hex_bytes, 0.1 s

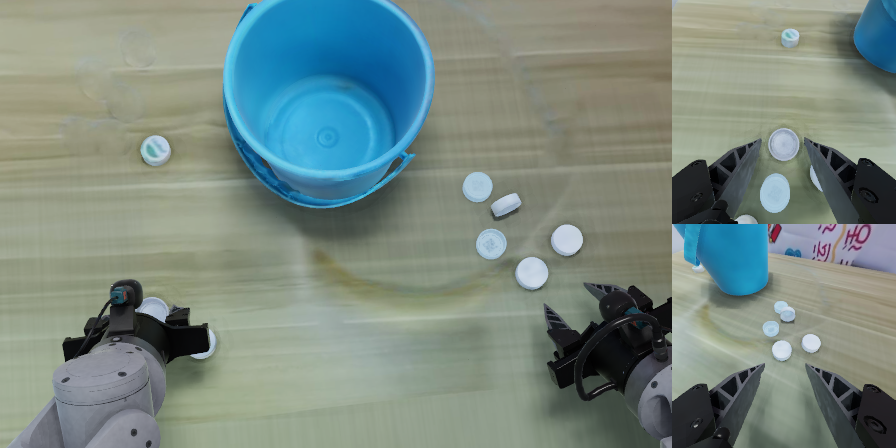R 243 1034 199, -32 71 63, 89 0 45, 47. L -200 1074 187, -5 87 50, 99 0 11, 51. Camera 1097, 0 97 26, 100 0 0

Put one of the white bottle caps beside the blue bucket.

80080080080080080068B8027FE80E8008008005E4
